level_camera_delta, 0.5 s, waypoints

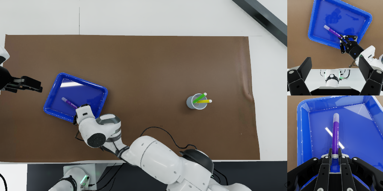R -365 827 0, -57 74 36, 53 -1 85, 17. L -405 506 70, 1 99 -14, 100 -1 1, 87. Camera 870, 2 99 10, 100 -3 0

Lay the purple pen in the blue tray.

R490504500501501503517
